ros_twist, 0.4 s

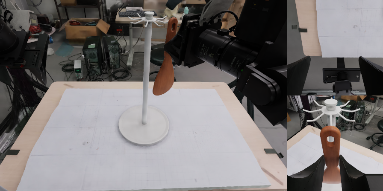R 298 -95 382, 86 51 -1, 51 -86 0, 25. L 277 269 295, 45 -1 -89, 0 -100 1, 86. Camera -91 -6 548, 77 -5 -64, -4 -100 3

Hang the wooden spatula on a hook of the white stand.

right_twist: {linear: {x: 0.025, y: 0.014, z: -0.004}, angular: {x: 0.00, y: 0.00, z: 0.00}}
right_gripper: {position: 0.000}
left_twist: {linear: {x: 0.000, y: 0.000, z: 0.000}, angular: {x: 0.00, y: 0.00, z: 0.00}}
left_gripper: {position: 0.087}
